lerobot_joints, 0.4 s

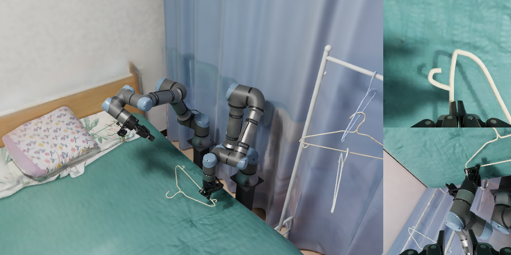R joints -72 -121 -42 -130 144 34, 569 22 478, -46 70 -55, -58 -70 -41, 30. L joints -65 -80 -142 -49 90 -63, 343 260 69, 0 0 -100, 100 -5 0, 5. Camera 1254 1326 1598, -48 -65 -58, -81 59 0
{"right_j1.pos": -71.8, "right_j2.pos": -120.8, "right_j3.pos": -41.7, "right_j4.pos": -129.6, "right_j5.pos": 143.8, "right_j6.pos": 33.8, "right_grip.pos": 35, "left_j1.pos": -65.3, "left_j2.pos": -79.7, "left_j3.pos": -141.8, "left_j4.pos": -48.7, "left_j5.pos": 89.9, "left_j6.pos": -63.2, "left_grip.pos": 6}

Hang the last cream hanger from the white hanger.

{"right_j1.pos": -71.8, "right_j2.pos": -120.8, "right_j3.pos": -41.7, "right_j4.pos": -129.6, "right_j5.pos": 143.8, "right_j6.pos": 33.8, "right_grip.pos": 34, "left_j1.pos": -65.2, "left_j2.pos": -78.1, "left_j3.pos": -140.6, "left_j4.pos": -51.4, "left_j5.pos": 89.9, "left_j6.pos": -63.2, "left_grip.pos": 0}
